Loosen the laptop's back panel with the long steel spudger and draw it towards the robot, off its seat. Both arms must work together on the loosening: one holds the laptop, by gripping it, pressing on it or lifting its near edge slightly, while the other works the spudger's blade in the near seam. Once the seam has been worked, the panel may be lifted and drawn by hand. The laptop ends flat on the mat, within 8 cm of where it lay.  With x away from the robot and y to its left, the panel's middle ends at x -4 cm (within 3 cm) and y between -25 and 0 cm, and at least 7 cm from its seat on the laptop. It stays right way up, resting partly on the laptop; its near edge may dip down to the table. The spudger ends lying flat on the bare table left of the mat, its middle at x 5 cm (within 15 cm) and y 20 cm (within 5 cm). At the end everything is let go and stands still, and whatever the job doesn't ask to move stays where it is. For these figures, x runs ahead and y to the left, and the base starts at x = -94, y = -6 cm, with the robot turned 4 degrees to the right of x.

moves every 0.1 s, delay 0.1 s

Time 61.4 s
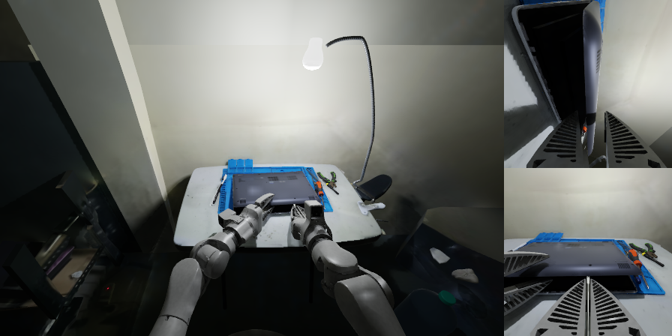C536 R541642384491539592600502509005e557606224 L520644394553520582502403523043e444607245 E500536

L502499503
L502499503
L503499503
L503500504
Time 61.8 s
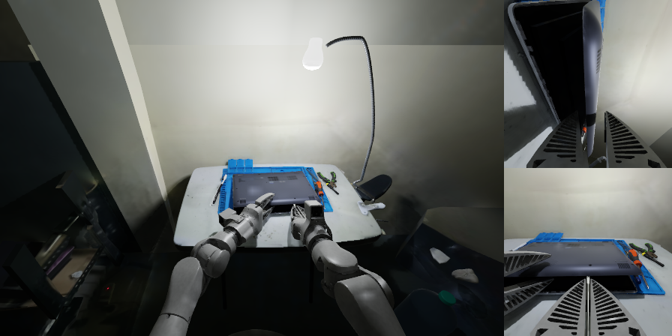C536 R541642384491539592600502509005e557606224 L521644395553520582501403523043e444607246 E500536

L502500504
L502499503
L502499502
L502500502
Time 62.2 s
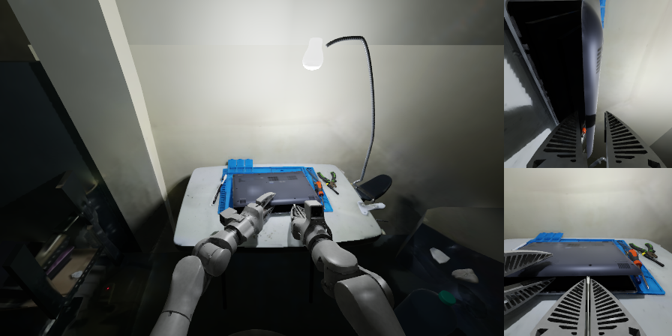C536 R541642384491539592600502509005e557606224 L521644396553520582501403523043e444607247 E500536

L501500501
hold
hold
hold
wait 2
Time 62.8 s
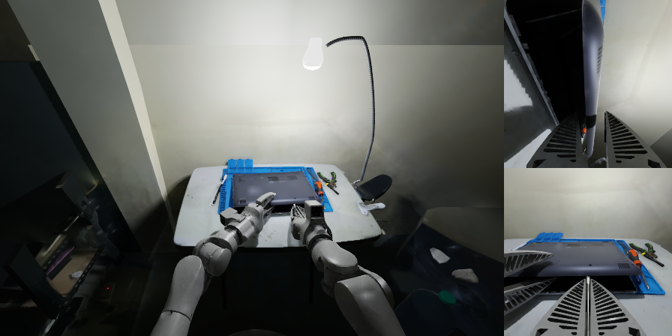C536 R541642384491539592600502509005e557606224 L522644396553520582501403523043e444607247 E500536

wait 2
L500499500500500499495
L500500500500500499495
L500500500499500500494
L500501500499500500494
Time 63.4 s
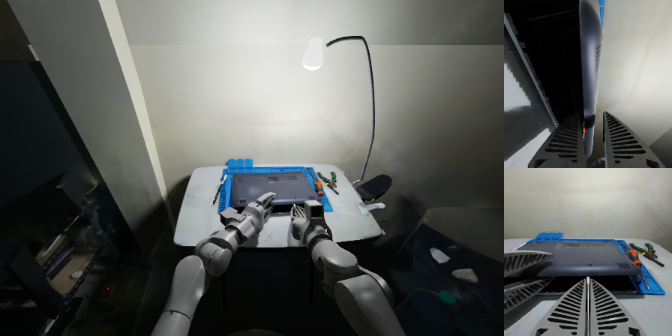C536 R541642384491539592600502509005e557606224 L522644396553520582501403523036e444607247 E500536

L500500500500500499494
L500500500500500499494
L500501500500500500494
L499500500500500500494
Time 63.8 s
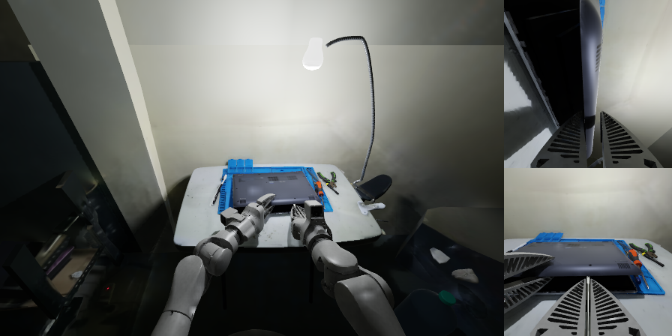C536 R541642384491539592600502509005e557606224 L522644396553520583501403522026e445607247 E500536

L499500500499500500494
L500501500499500500494
L500500500500500499494
L499500500500500499494
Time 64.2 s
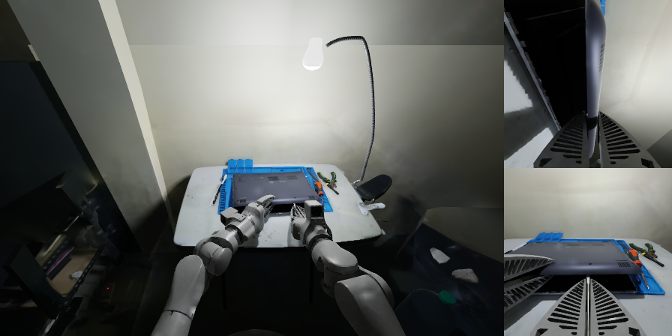C536 R541642384491539592600502509005e557606224 L522644396553520582501403523018e445607247 E500536

L499500500500500500495
L499500500500500500495
L499501500500500500507
hold
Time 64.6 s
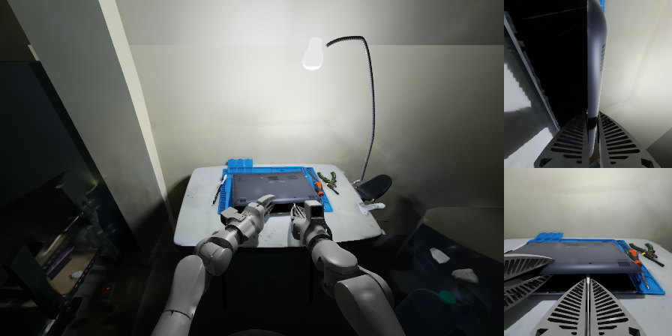C536 R541642384491539592600502509005e557606224 L522644396553519583501403522017e445607247 E500536

hold
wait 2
R502501494
R503503488
R503504485499500499496
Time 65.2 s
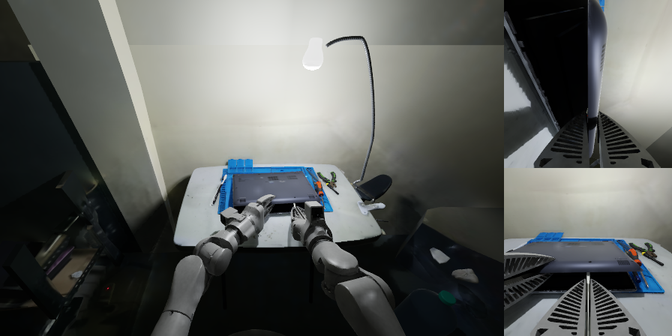C536 R541643382491539592600502509005e557605222 L522644396553519583501402522017e445607247 E500536

R504504485498500499496
R506499487
R507495488498500500496
R506493488
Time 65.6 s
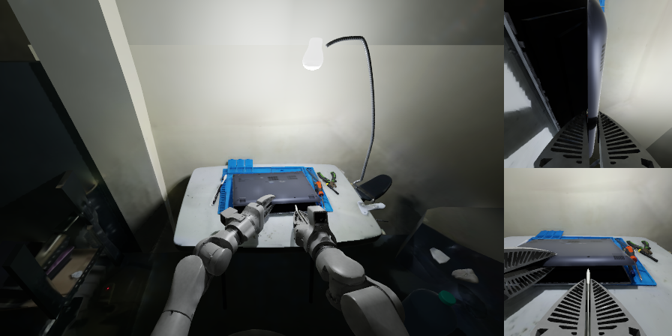C536 R543641377491540591600502509005e558604218 L522644396553519583501403522017e445607247 E500536

R504495490498500500496
R504493493 L500500496
R505489496 L500500491
R505488497 L500500488
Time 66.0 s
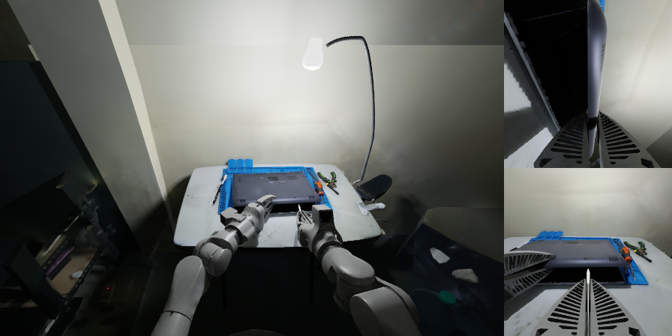C536 R545637375492541591600502509005e559604216 L522643395553519583501402522017e444607246 E500536

R504489496498500500496 L500501488
R504489496 L501501488e495500490
R505486498 L501500487e494500490
R503489499 L500500491
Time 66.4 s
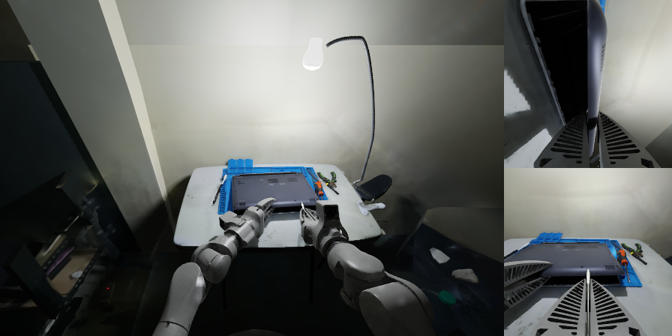C536 R547632373492542590600502508005e559604216 L522643390553519583501403522017e443607242 E500536

R503489499 L500500491
R504487499 L500500489
R503485499499499500496 L500500488
R503485499 L500500488501501500500
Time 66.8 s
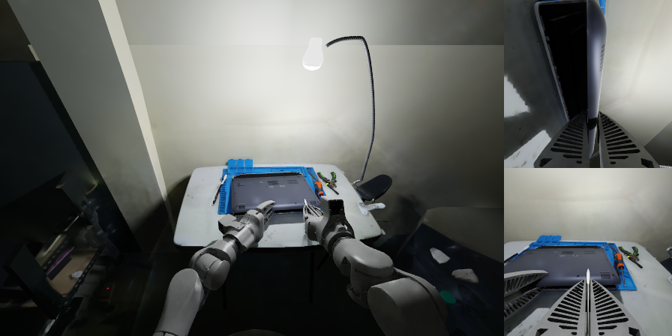C536 R548628373492543590600501509005e559604217 L521643387553519583501403522017e442607238 E500536

R503485499 L501500488
R503486498 L502500488
R502489499 L502499490
R501494500 L502499488
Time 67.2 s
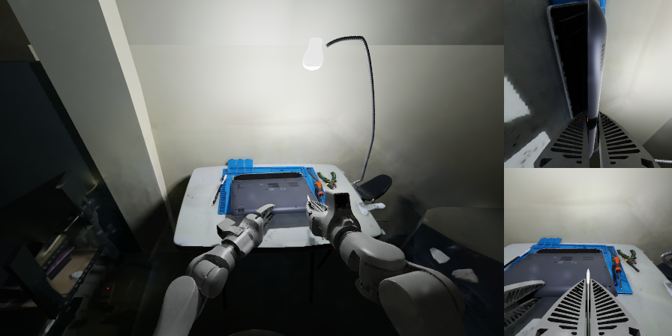C536 R550622372492543590600501509005e559605219 L521644383553519582501402522017e442607234 E500536

R500498500 L502499485
L501500483
L501500483
L501499485
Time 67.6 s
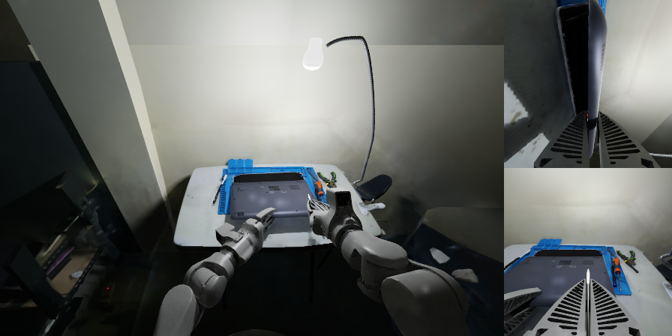C536 R550622372491543590600501509005e559605220 L521644377553519582501402522017e441607230 E500536

L501500486
L501501485501501500500
L501502484
L502501485e503498486
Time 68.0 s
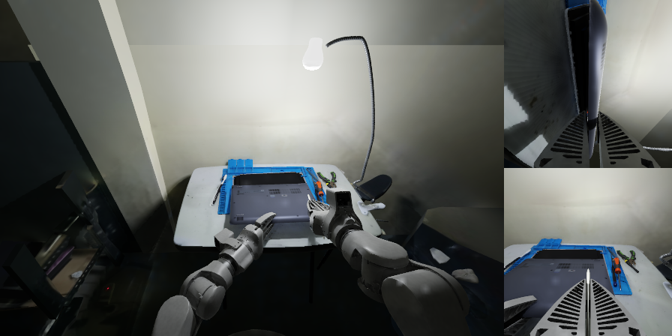C536 R550622372491543590600502509005e559605220 L520644372554518582501402521017e441606225 E500536

L502506488e503499491
L502510492
L501508495
L501511497501501500500
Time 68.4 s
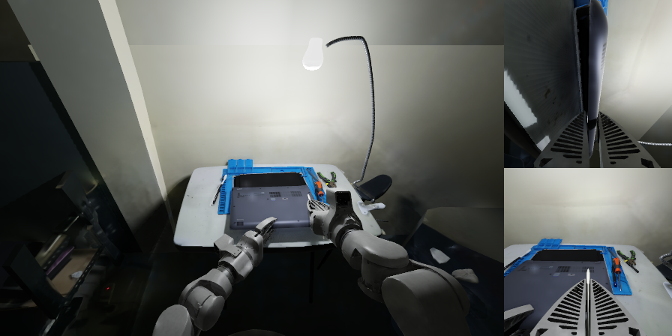C536 R550622372491543590600502509005e559605220 L521646369554518582501402521018e441605223 E500536

L501514497
L501512498
L502506498494500501514
L502505498488500501513
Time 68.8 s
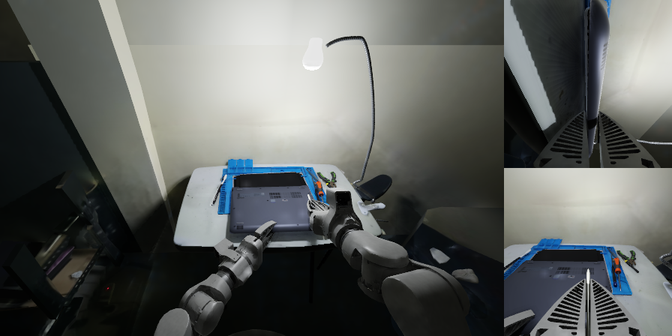C536 R550622372491543590600502509005e559605220 L521652368554521581502403524023e441606223 E500536

L501498499488500499507
L502499499489500498500
L502498499489500498500
L502499500488500499500
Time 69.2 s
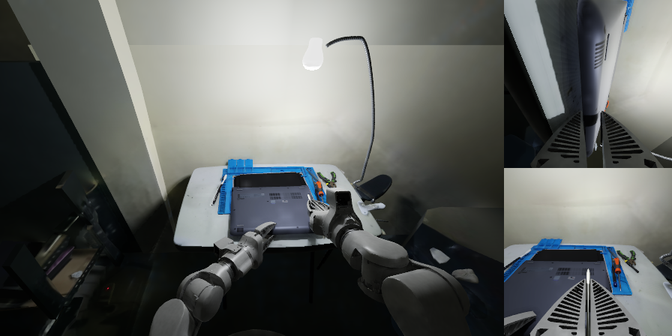C536 R550622372491543590600502509005e559605220 L521653367555535576500409541029e444606223 E500536

L500497495494500500500
Re504501504 L498496490
Re504501504 L497498486
R502500501 L497498490
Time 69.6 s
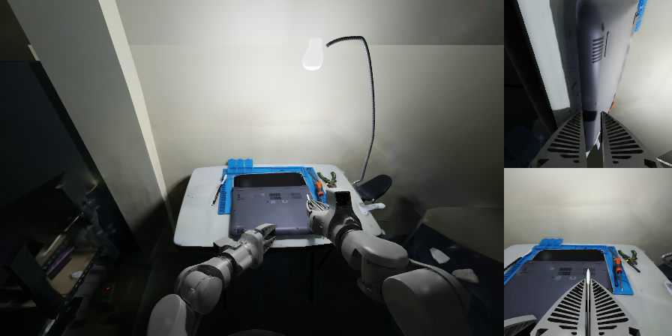C536 R549622372491543590600502510005e560605220 L520652363555539574501411546029e445605221 E500536

L497496490
L496494488e492496489
L496495487e492496488
L497497491
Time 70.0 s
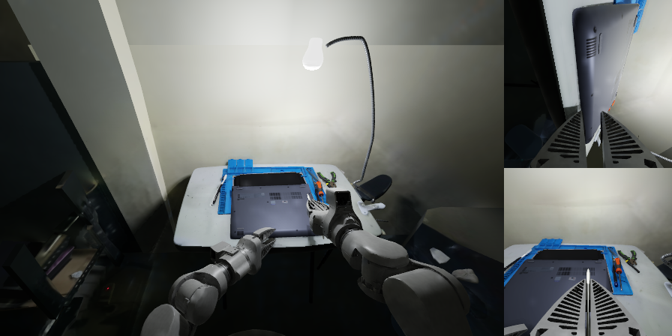C536 R550622372491543590600502509005e560605220 L519652358555539574501411546029e443604216 E500536

L496494494
L495490495
L494491495
L495492496
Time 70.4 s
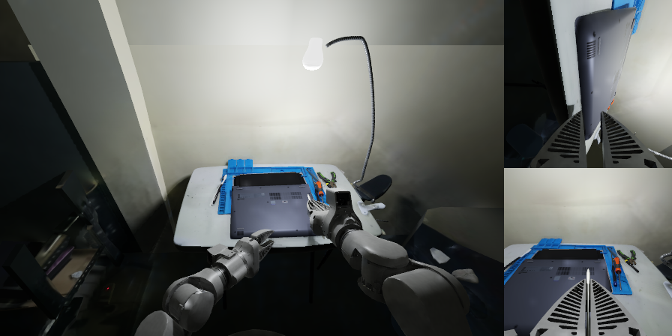C536 R550622372491543590600502509005e560605220 L517649356554539574501411546029e442603214 E500536

L496492496
L497492496
L498494497
L498495498
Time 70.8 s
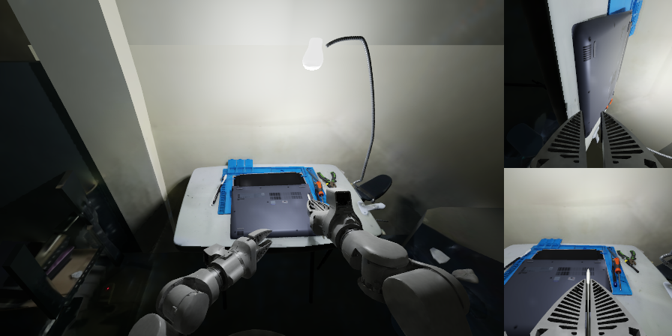C536 R550622372491543590600502509005e561605220 L515647355554539574501411546029e442602212 E500536

L497494498
Re504501504 L497494497
Re504501504 L498494497
L499495498
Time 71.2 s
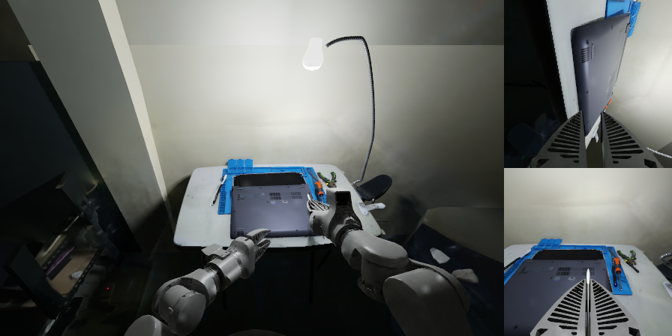C536 R550622372491543590600502509005e561605220 L514646354554539574501411546029e441602211 E500536

L499495498
L499495498
L499495498
L499496499
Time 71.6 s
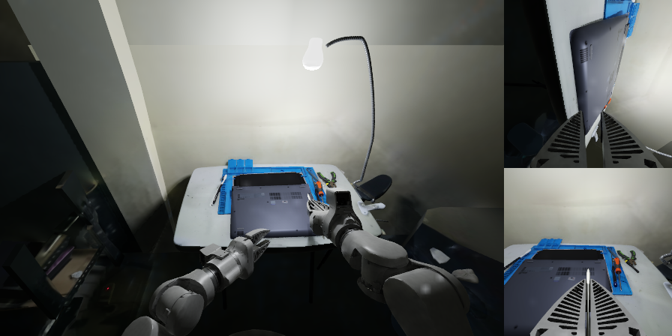C536 R550622372491543590600502509005e561605220 L513645354554539574501411546029e441602210 E500536

L499496499
L499495499
L499495498
L499496498
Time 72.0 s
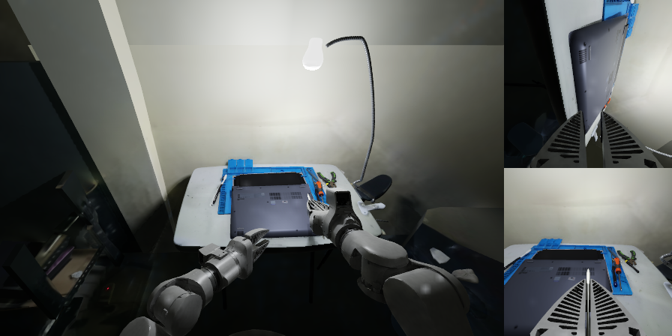C536 R550622372491543590600502509005e561605220 L513644353554539574501411546029e441601209 E500536

L499496498
L499496499
L499496499
Re504501504 L499496499
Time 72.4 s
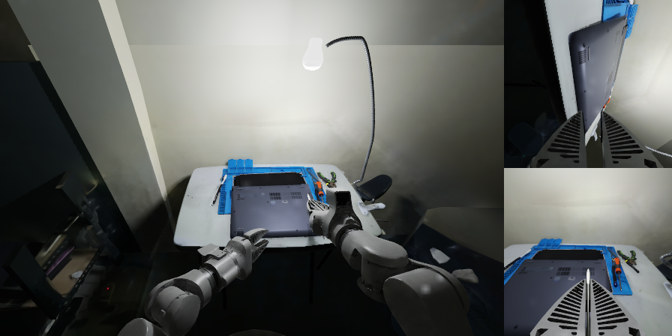C536 R550622372491543590600502509005e562605220 L512644353554539574501411546029e440601209 E500536

Re504501504 L499495499
L500496499
L501497499
L501497499
